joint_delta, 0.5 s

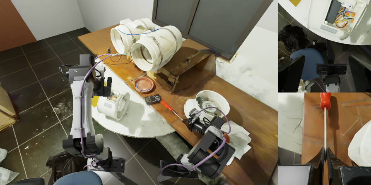R joints -41 79 34 -24 -66 -74, 273 -261 58, 71 59 -38, 67 -74 11, 5. L joints 12 85 109 -87 6 9, 274 254 281, 46 0 -89, 2 -100 2, 87. Camera -120 34 827, 62 2 -78, 6 -100 2

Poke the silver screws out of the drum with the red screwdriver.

R498564465538511532524
